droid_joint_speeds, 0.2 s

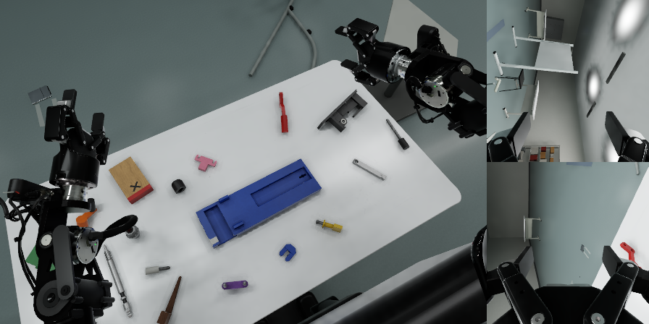R joints 36 -43 63 92 -34 -13 -36, 557 -306 280, 91 13 -40, -37 -20 -91, 87. L joints -37 30 -65 -63 28 -21 -5, 606 262 348, 89 -43 14, -7 18 98, 87. Camera 136 167 847, 40 -20 -89, -45 -89 0

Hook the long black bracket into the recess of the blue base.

[0.46, -0.28, -0.72, 0.01, 0.38, -0.31, -0.36, 0.00, 0.00, 0.00, 0.00, 0.00, 0.00, 0.00, 0.00, 0.00]
